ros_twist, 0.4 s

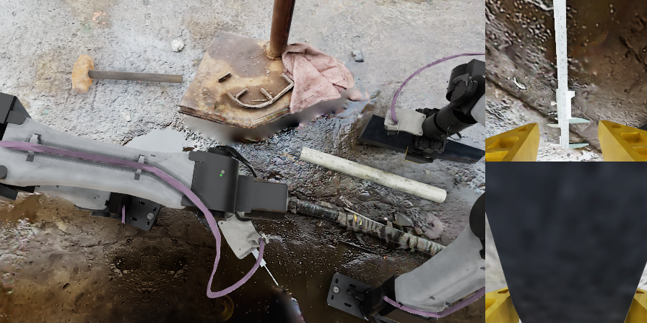R 398 -310 30, 5 -1 -100, 100 4 5, 65. L 69 58 111, 0 1 -100, -82 57 1, 42. Camera 15 -5 708, 26 10 -96, 36 -93 -1

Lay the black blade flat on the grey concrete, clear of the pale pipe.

right_twist: {linear: {x: 0.000, y: 0.000, z: 0.000}, angular: {x: 0.00, y: 0.00, z: 0.00}}
right_gripper: {position: 0.094}
left_twist: {linear: {x: 0.011, y: -0.006, z: -0.094}, angular: {x: -0.01, y: 0.00, z: -0.01}}
left_gripper: {position: 0.043}
